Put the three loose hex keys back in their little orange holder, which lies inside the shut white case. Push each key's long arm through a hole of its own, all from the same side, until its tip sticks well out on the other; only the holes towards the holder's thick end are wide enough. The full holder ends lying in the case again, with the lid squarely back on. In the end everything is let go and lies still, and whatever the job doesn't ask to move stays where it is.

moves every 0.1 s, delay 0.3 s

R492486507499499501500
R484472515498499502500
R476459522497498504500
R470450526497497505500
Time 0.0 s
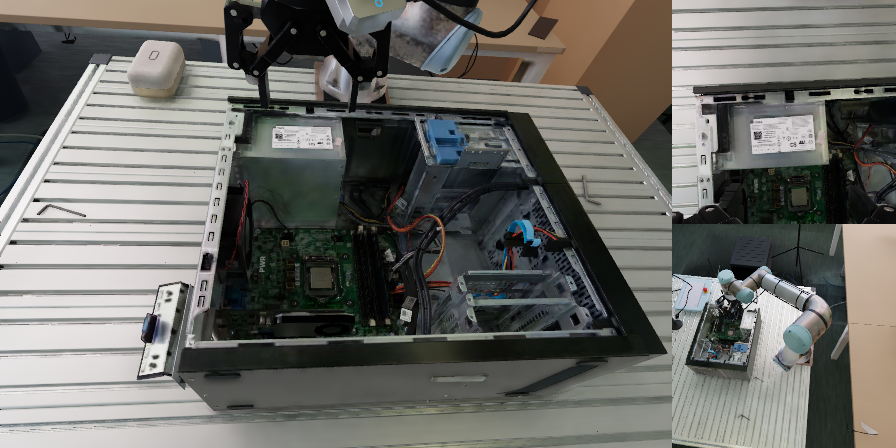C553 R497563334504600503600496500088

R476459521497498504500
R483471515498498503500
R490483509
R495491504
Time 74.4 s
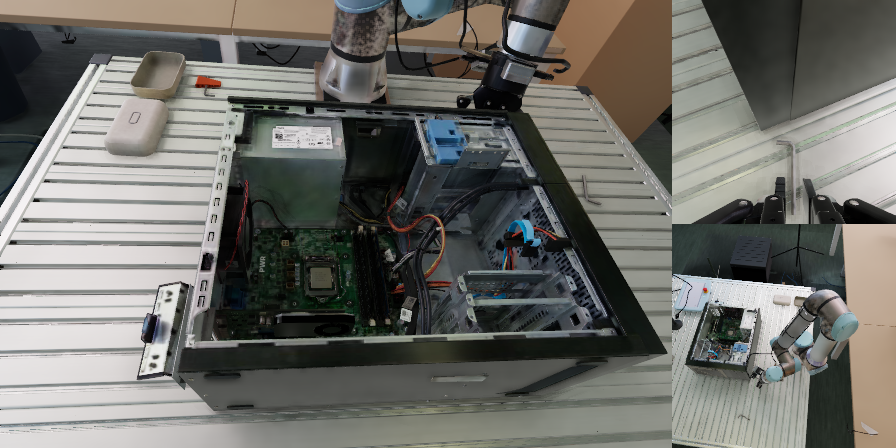C553 R576613381489594468406500534017

R497505494
R498504495
R498504495
R498503496
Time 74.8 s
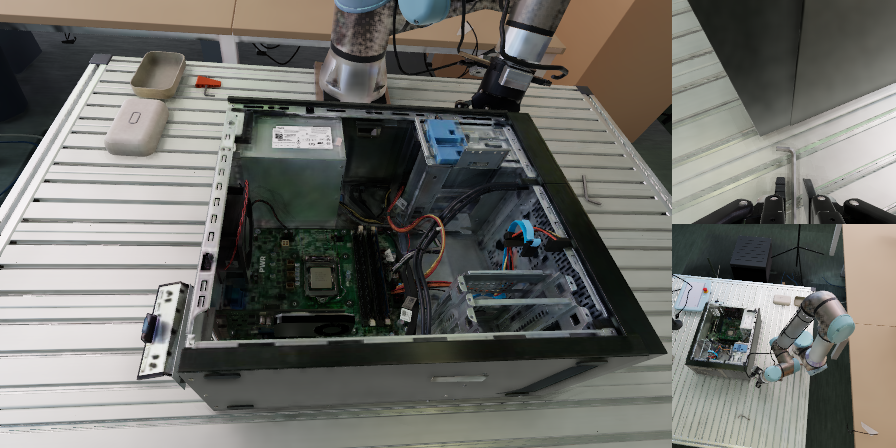C553 R575615379489594468406500534017

R498503496
R498502497
R499503498
R499503499
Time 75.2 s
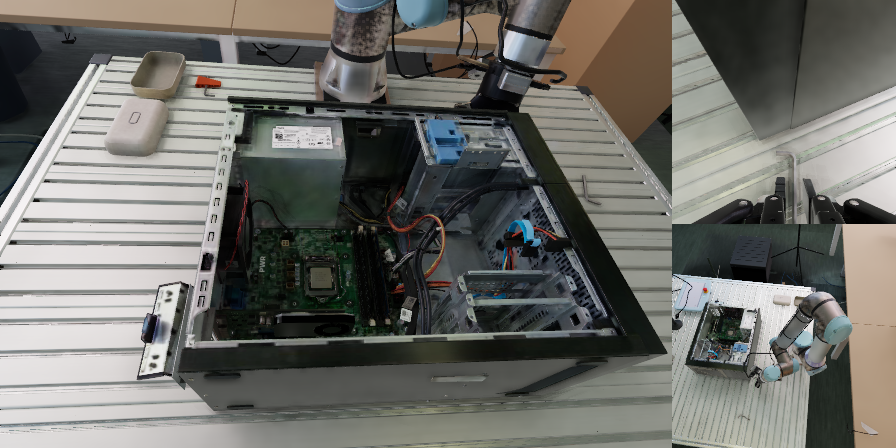C553 R575616378489594468406500534017

R499504499
R499504500
R499504500
R499504500
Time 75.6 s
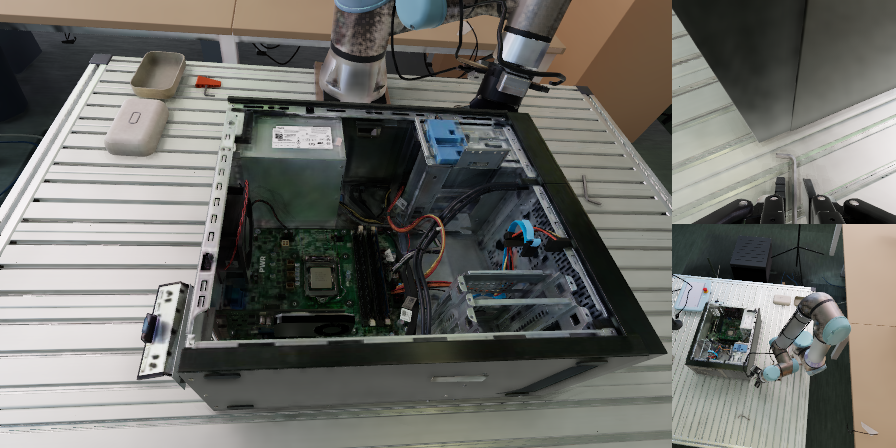C553 R575616377489594468406500534017

R500504500
R500505500
R500504500
R500503500
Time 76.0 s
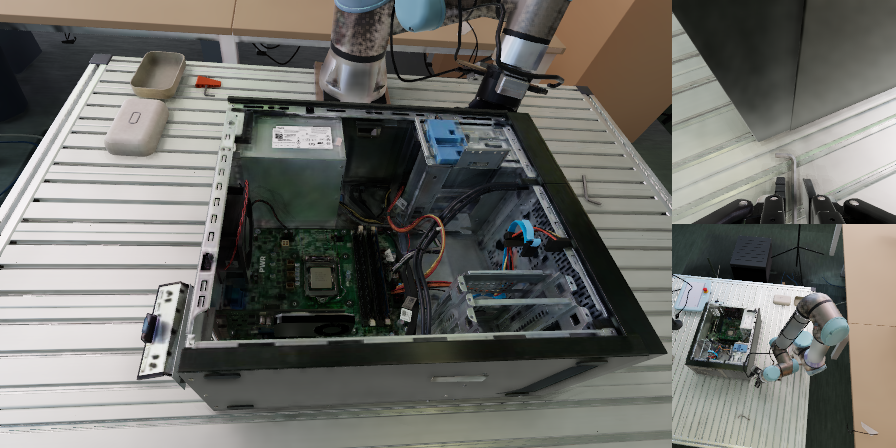C553 R575617377489594468406500534017

hold
hold
hold
hold
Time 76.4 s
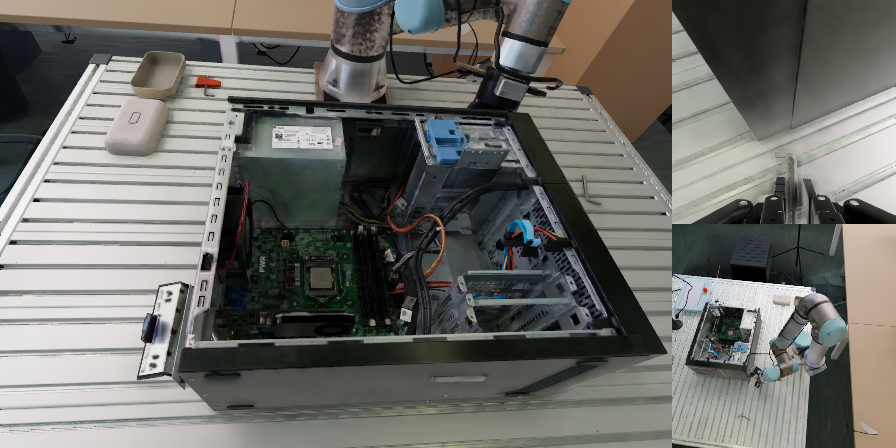C553 R575618377489594468406500534017

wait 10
R500499500
hold
hold
hold
hold
hold
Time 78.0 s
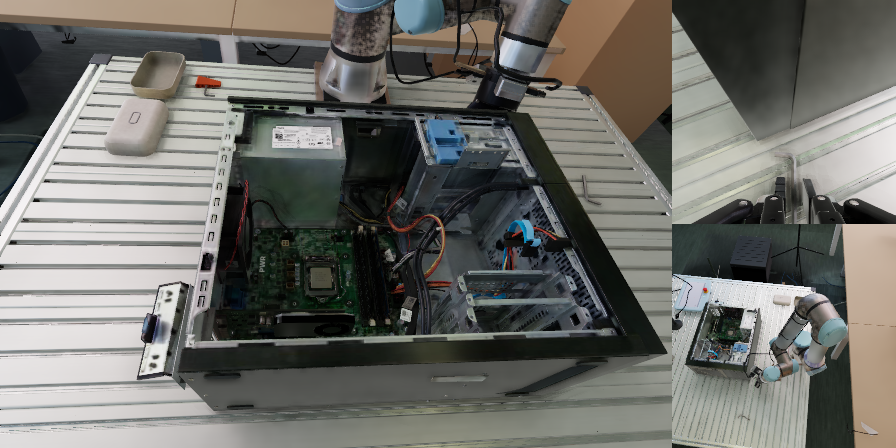C553 R575618377489594468406500534017

hold
R500501499
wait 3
R500501500500501500483
R500500500500501500483
R500500500500501500483
hold
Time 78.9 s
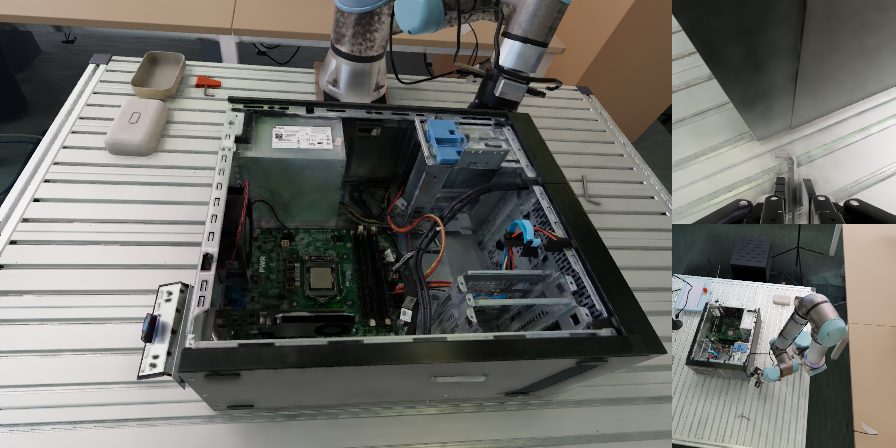C553 R575618377489594468406500534017

R500500501500500500491
hold
hold
hold
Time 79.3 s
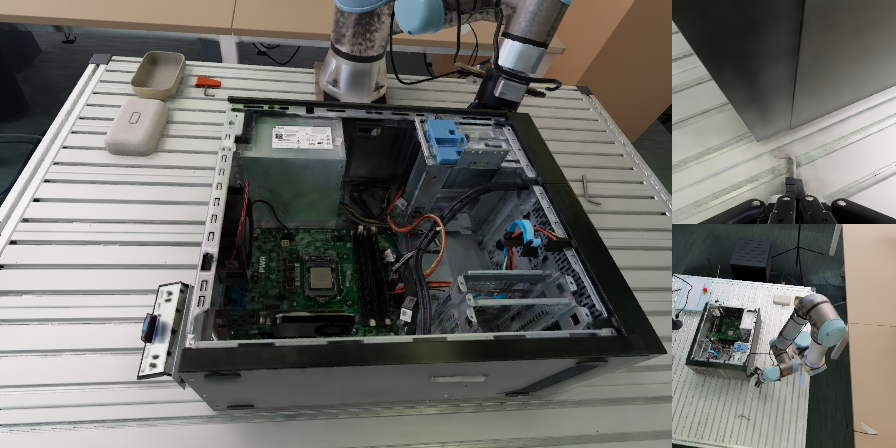C553 R575618377489594468406500535002

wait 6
R500494499
R500488499
R500488499
R500490499
R500494499
R500497499
R500498499
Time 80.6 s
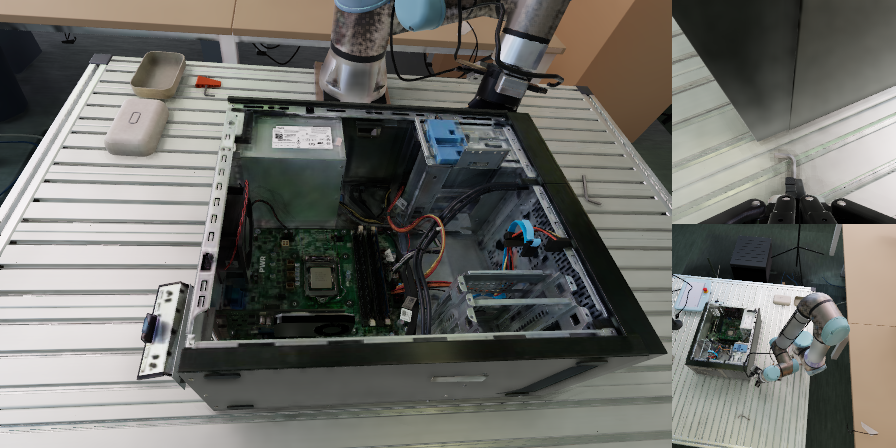C553 R575617378489594468406500534002

hold
hold
hold
hold
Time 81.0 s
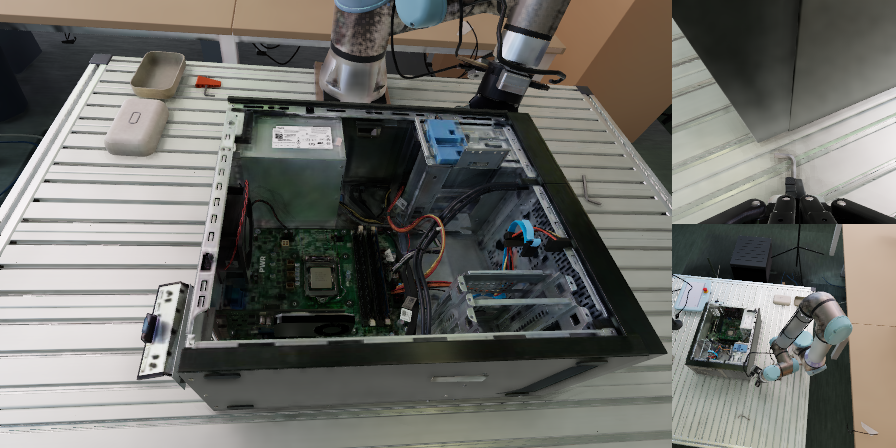C553 R574616377489594468406500534002

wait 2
R505500503
R511500506
R515500509
R519501511
R520501512
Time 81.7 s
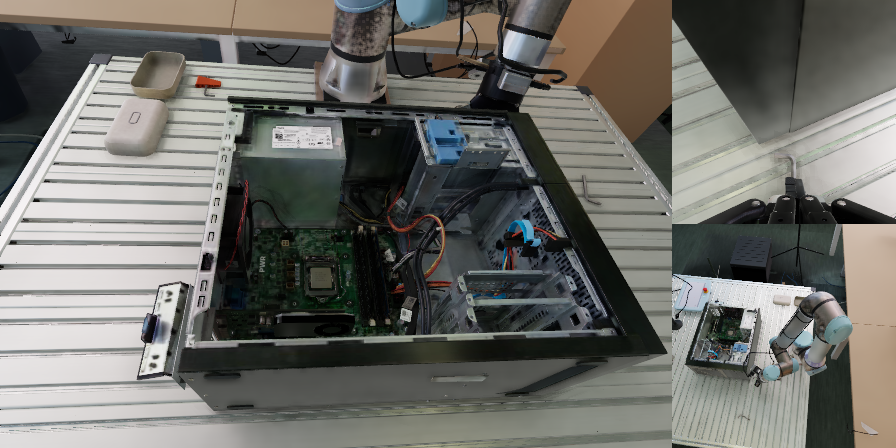C553 R575615377489594468406501534002

R521501513
R521501513
R517500510
R517500510
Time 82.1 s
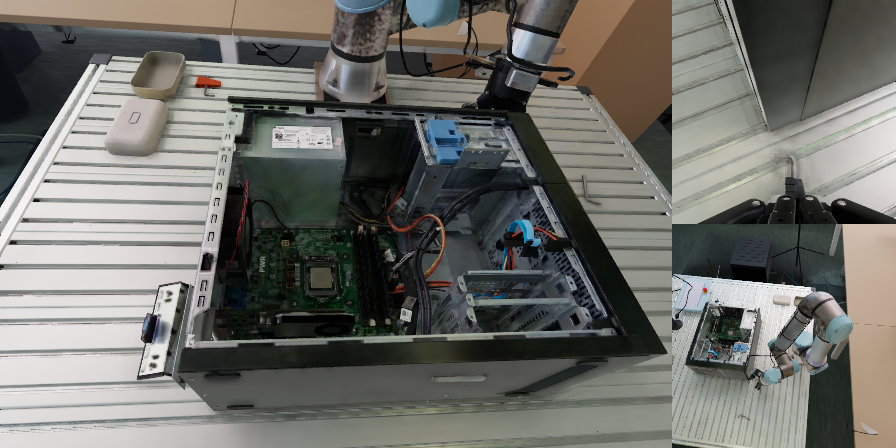C553 R579615380489594468406501534002

R517500511
R518501512
R520501512
R520501513
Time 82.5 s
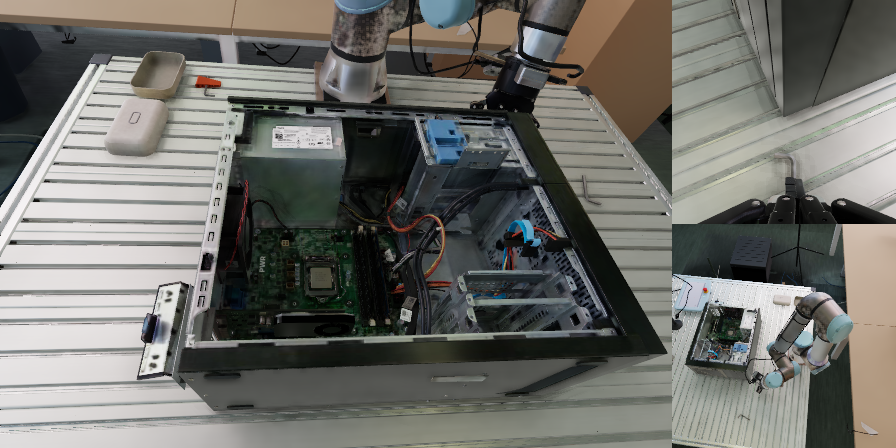C553 R584615382489594468406501534002

R521500513
R521500513
R517500510
R513504508
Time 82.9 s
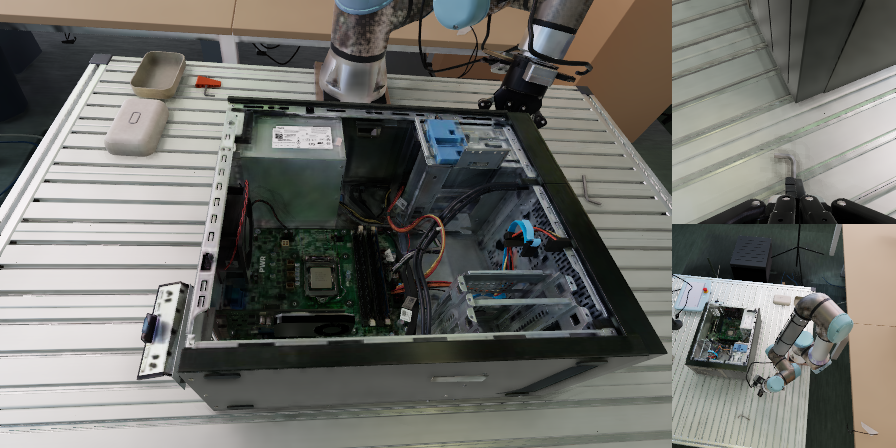C553 R588615385489594468406501534002

R510508507
R507510505
R505509503
R503507502
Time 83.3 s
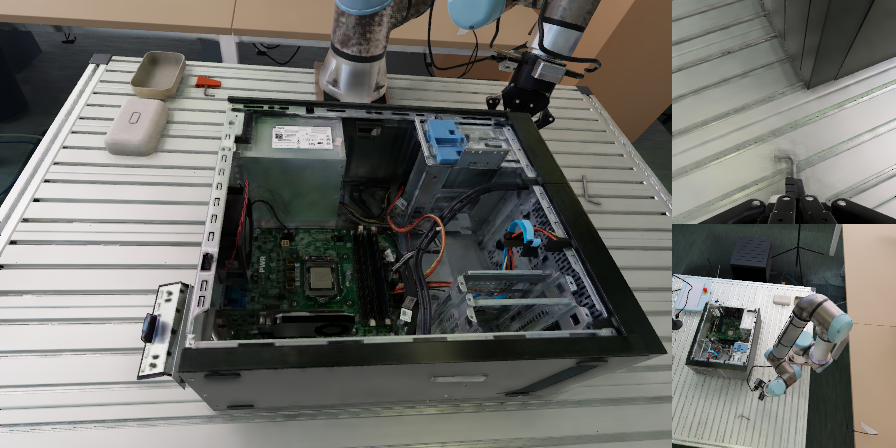C553 R592615387489594468406500534002

R502505501
R501503501500500500516
R500502500500500500516
R500501500500500500516
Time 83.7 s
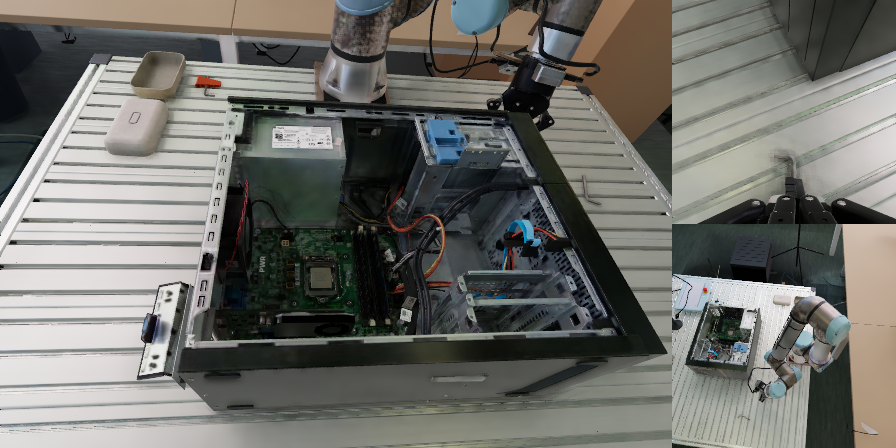C553 R594617388489594468406500534002

R500501500500500500516
R500501501500500500509
hold
hold
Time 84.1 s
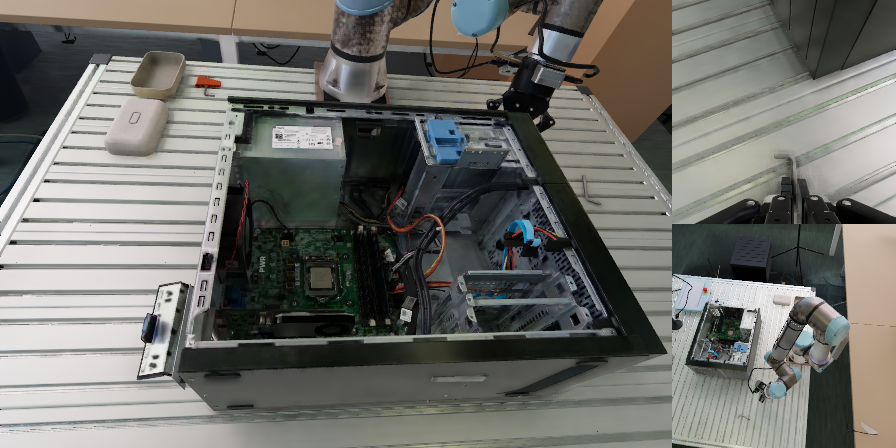C553 R594618388489594468406500534013

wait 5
R500494499
R500488499
R502483500501508500500
R505479499502516499500
R508478500502524499500
R509478500503529498500
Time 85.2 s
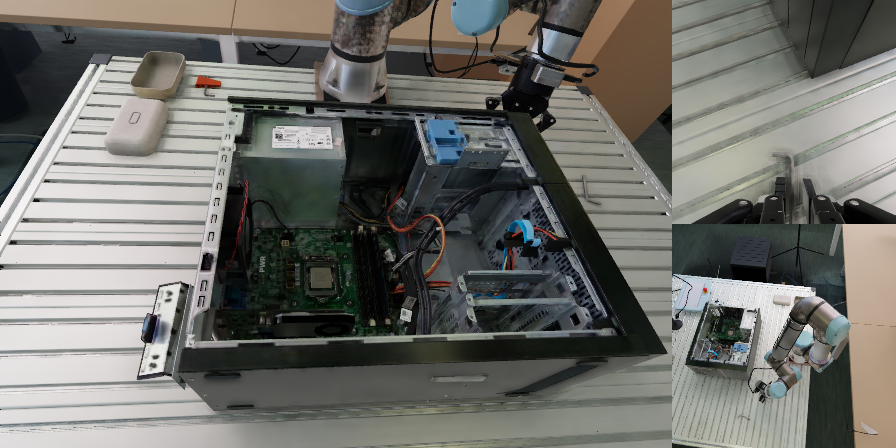C553 R594617389488594468406500534018

R510478501503531498500
R511477501503532498500
R508482500502525498500
R506487500501517499500
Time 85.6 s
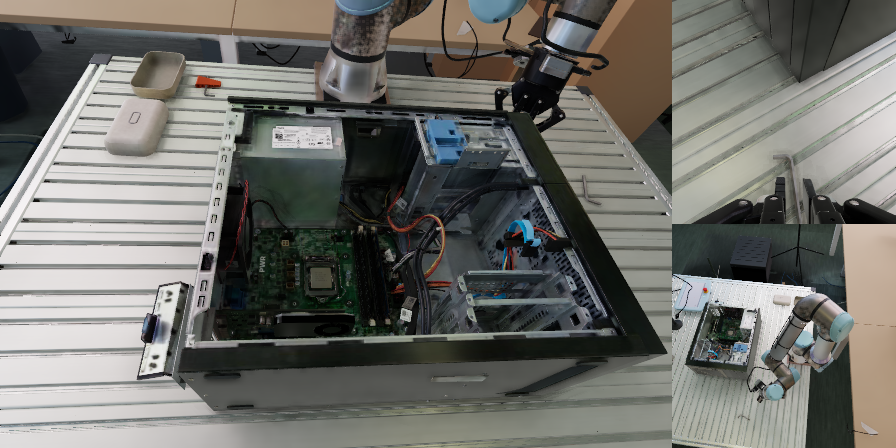C553 R595613389484595472413500550018

R504492500500510499500
R503496499500505500500
R502497499
R502498499
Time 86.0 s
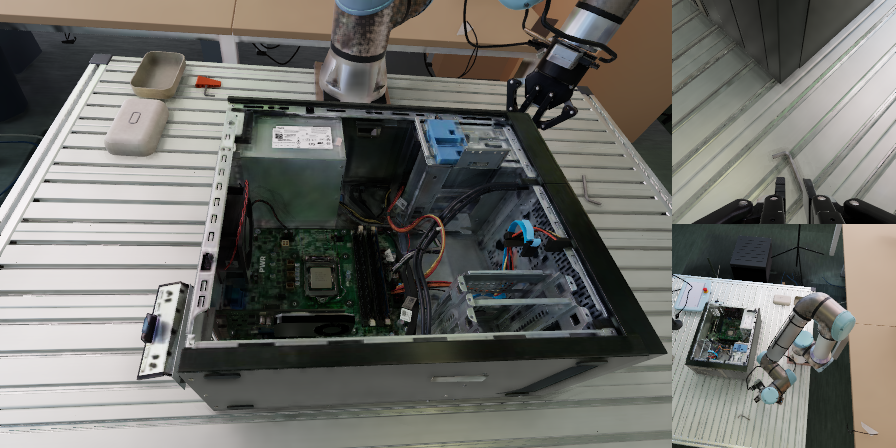C553 R597608389480595478426500567018

hold
hold
hold
hold
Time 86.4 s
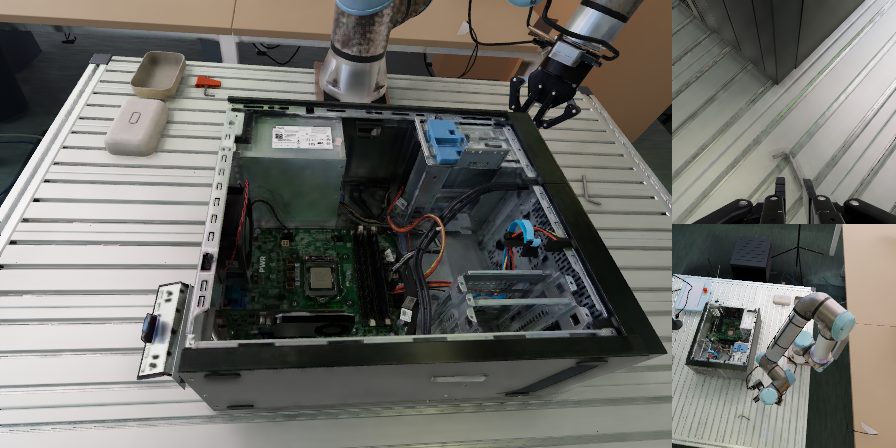C553 R597608389479595479429500570018

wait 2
R499501500500502499500
R499501500499506498500
R498501499499510497500
R497501499499515496500
R497501498498519495500
R497501497498524494500
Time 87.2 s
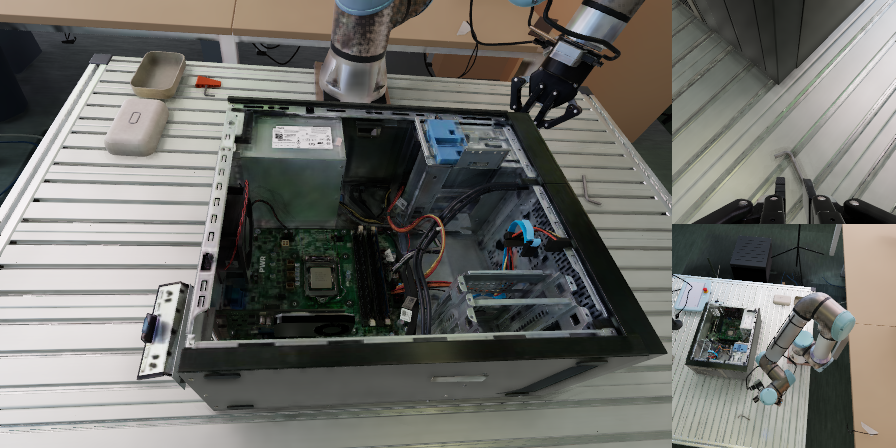C553 R598608389479595479430500571018

R496502497497528493500
R496502496497531492500
R495502496497535491500
R495502495496538491500
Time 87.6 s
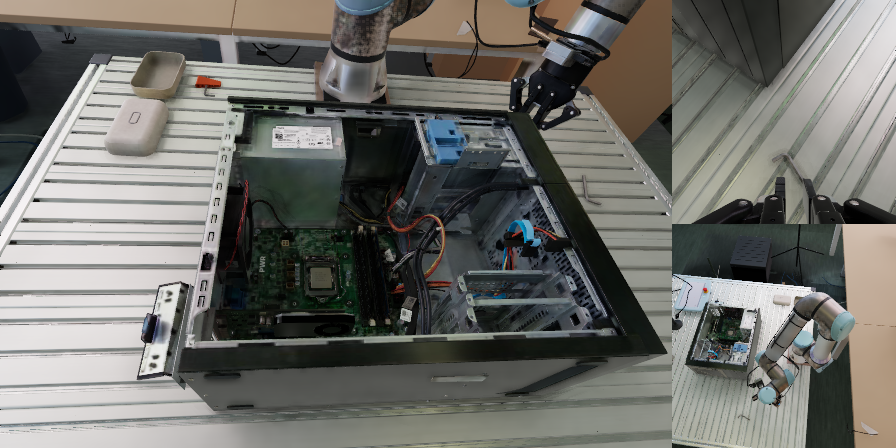C553 R597608388480596481441504581018

R495502495496541490500
R495502495496544490500
R495502494496546490500
R495502494497548490500
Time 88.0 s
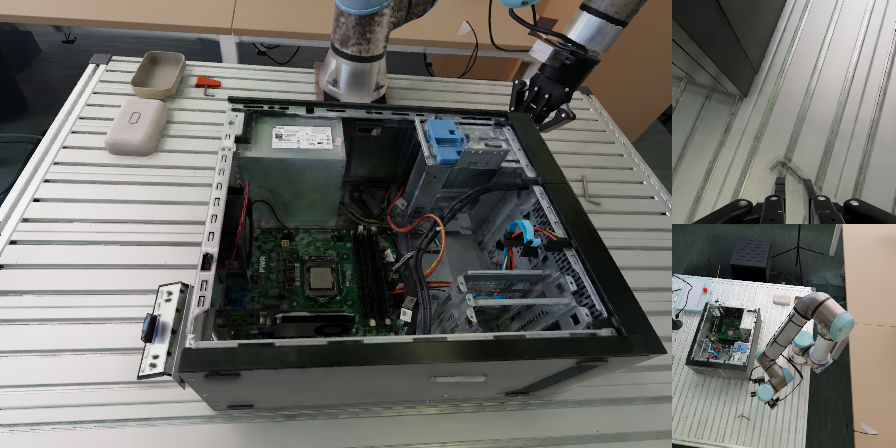C553 R596608387482597483466510594018

R495502494497550490500
R494502494497551490500
R494502494497552490500
R494502494497553491500
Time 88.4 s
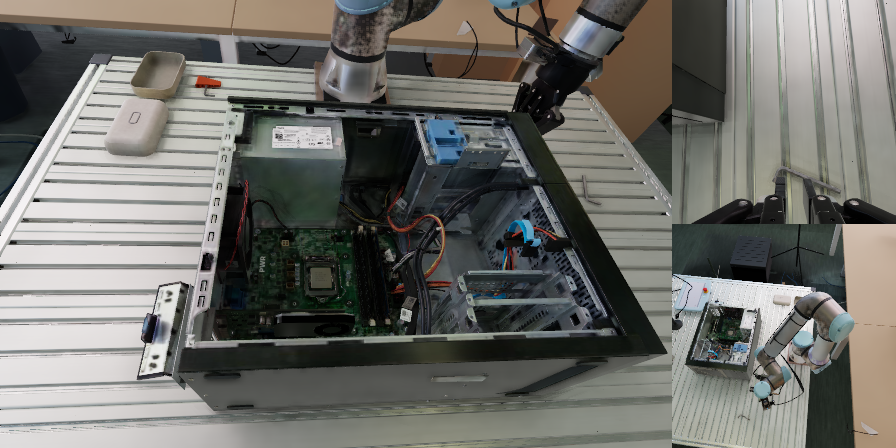C553 R595609386484598487504514599018

R495502494498553491500
R495502494498553491500
R495501494499553492500
R495501494499552492500
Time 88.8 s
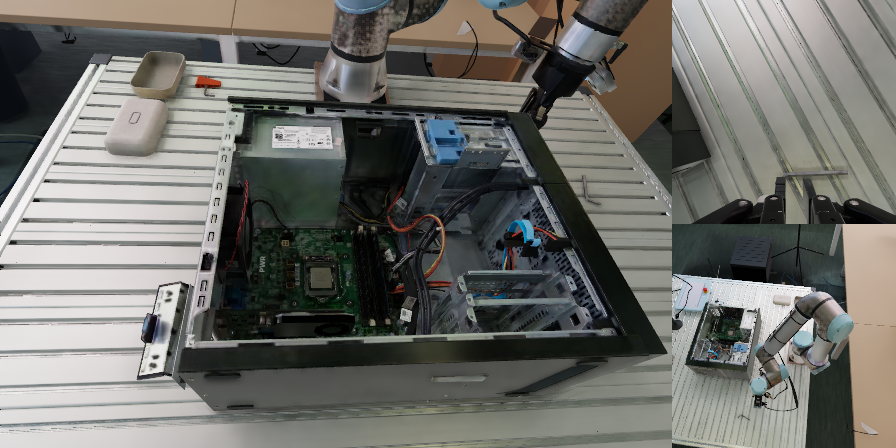C553 R594610384488599490546514587018

R495501494499551493500
R496501494500550493500
R496501494500548494500
R496500494500546494500
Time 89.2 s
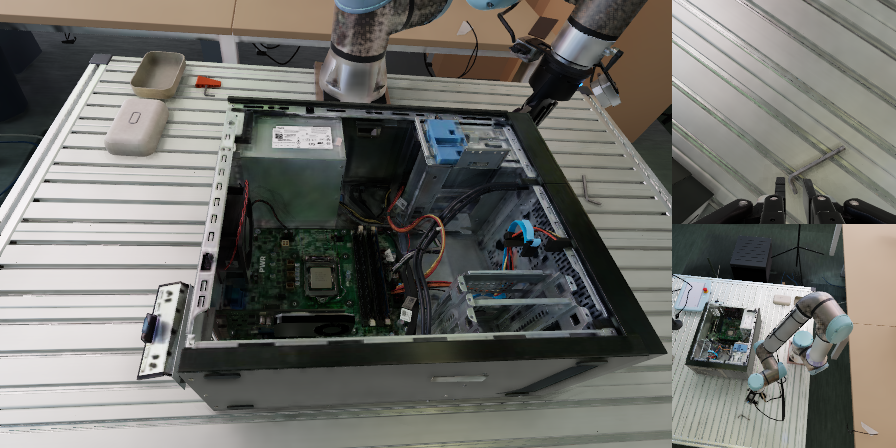C553 R593610383491599494580511559018

R496500494501544495500
R497500495501541495500
R497500495501538496500
R497500496501534496500
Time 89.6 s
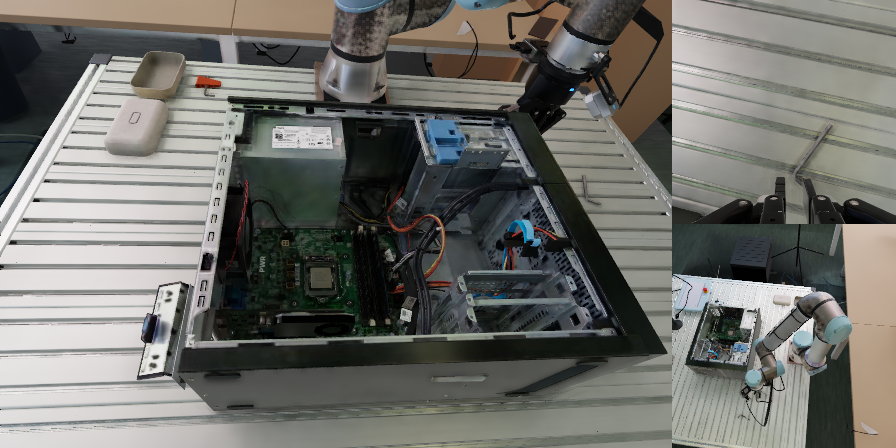C553 R592610381495600497597506522018

R498500496501531497500
R498500497501527497500
R498500498501523497500
R498499498501518498500
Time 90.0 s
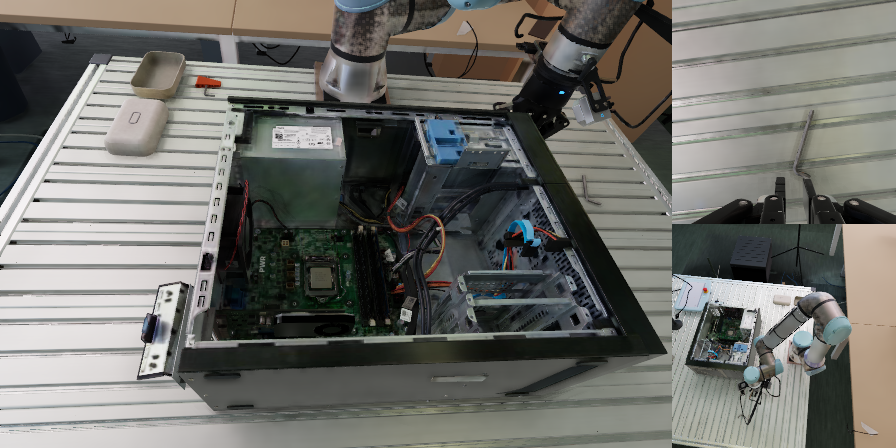C553 R591610380498600499599502490018

R499499499500513499500
R499499499500508499500
R499500500500505500500
hold
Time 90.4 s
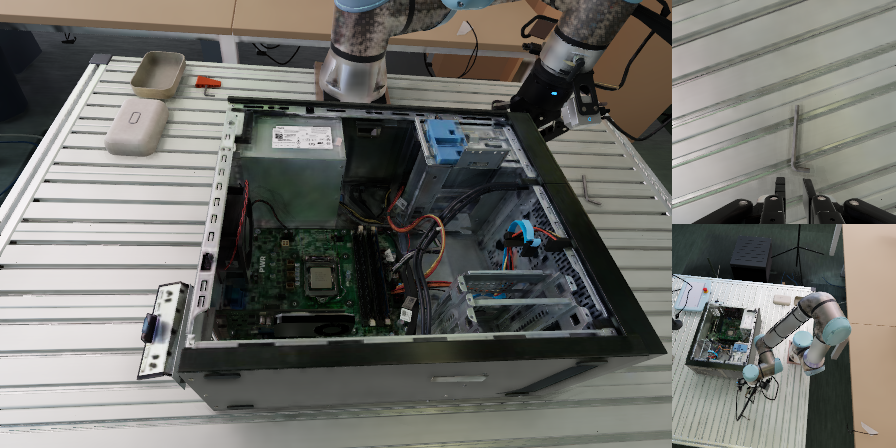C553 R591610379500600500596500471018

hold
hold
hold
hold
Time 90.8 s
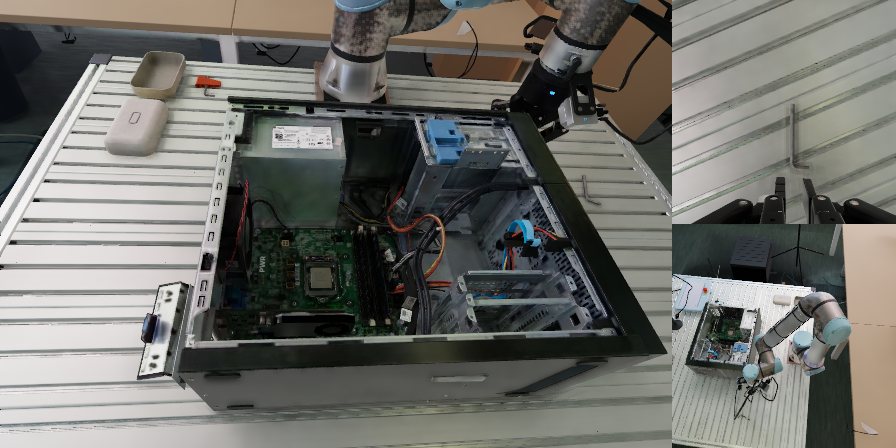C553 R591610379500600500594500465018

R501503503
R502506506
R504508508
R504510509
R504510509
